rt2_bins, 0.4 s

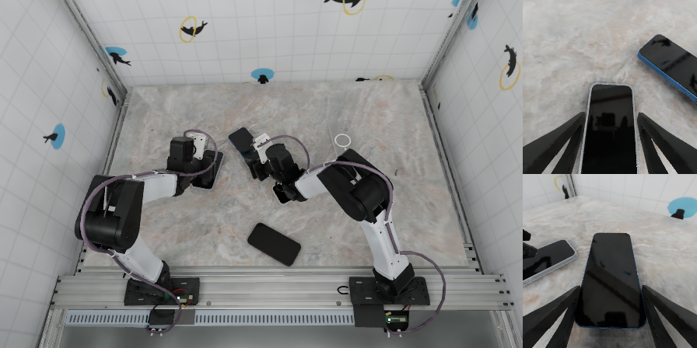R 421 53 41, 71 54 -44, 60 -80 0, 71. L 402 213 50, 69 -20 -69, -21 -98 7, 61. Camera -163 -14 951, 49 5 -87, 1 -100 -5

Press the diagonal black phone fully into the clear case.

0 128 128 128 129 128 129 173 140 125 144 128 128 128 0
